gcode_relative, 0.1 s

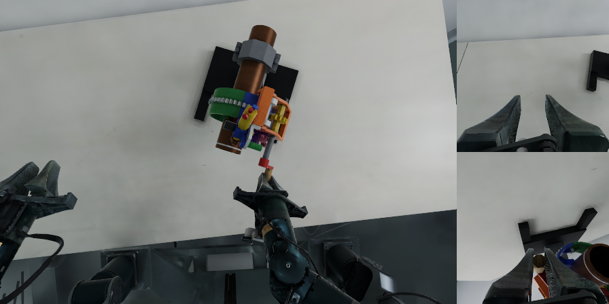R 237 -96 151, 60 0 -80, 34 90 26, 15. L 291 316 292, 74 3 -67, 4 -100 -1, 34. Camera 296 -17 696, 2 1 -100, -5 -100 -1

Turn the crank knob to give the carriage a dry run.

T1 G91 G1 X0.0 Y0.0 Z0.0 A0.0 B0.0 C0.0 S0.0
T2 G91 G1 X0.0 Y0.0 Z0.0 A0.0 B0.0 C0.0 S34.4
